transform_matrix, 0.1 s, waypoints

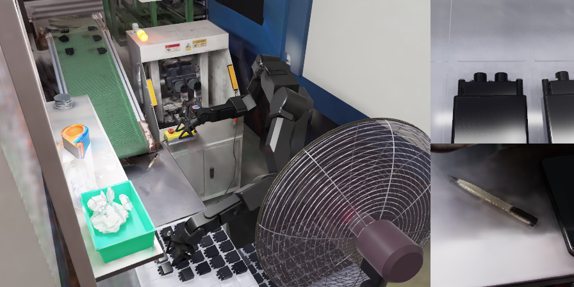R 469 -202 98, 81 16 -57, 20 -98 0, 73. L 529 597 49, 62 18 -76, 30 -95 2, 63. Camera 468 1565 1235, -9 -82 -56, -99 11 0
right matrix: 0.555 0.197 0.808 0.469 0.114 -0.980 0.161 -0.202 0.824 0.002 -0.566 0.098; gripper: 0.073
left matrix: 0.725 0.297 0.621 0.529 0.240 -0.955 0.176 0.597 0.646 0.021 -0.763 0.049; gripper: 0.063

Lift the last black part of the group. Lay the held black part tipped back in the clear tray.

right matrix: 0.557 0.195 0.807 0.470 0.111 -0.981 0.161 -0.202 0.823 0.000 -0.568 0.099; gripper: 0.074
left matrix: 0.711 0.305 0.634 0.520 0.227 -0.952 0.205 0.612 0.666 -0.002 -0.746 0.115; gripper: 0.064
